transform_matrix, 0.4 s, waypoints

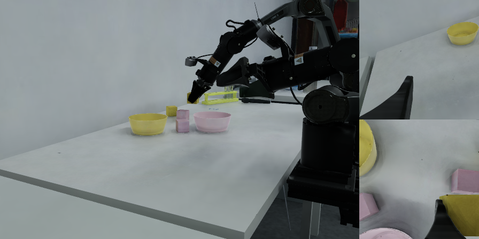R 445 -47 85, 53 14 -83, 24 -97 -1, 33. L 180 290 172, 96 -4 -28, -13 -94 -30, 100. Camera -63 967 245, 47 -86 -20, -88 -48 0
right matrix: 0.810 0.244 0.534 0.445 0.198 -0.970 0.143 -0.047 0.553 -0.010 -0.833 0.085; gripper: 0.033
left matrix: 0.249 -0.131 0.960 0.180 -0.328 -0.944 -0.044 0.290 0.911 -0.304 -0.278 0.172; gripper: 0.100

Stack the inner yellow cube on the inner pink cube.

right matrix: 0.819 0.194 0.540 0.452 0.166 -0.981 0.102 -0.070 0.550 0.006 -0.835 0.082; gripper: 0.000
left matrix: 0.249 -0.131 0.960 0.180 -0.327 -0.944 -0.044 0.290 0.911 -0.303 -0.278 0.172
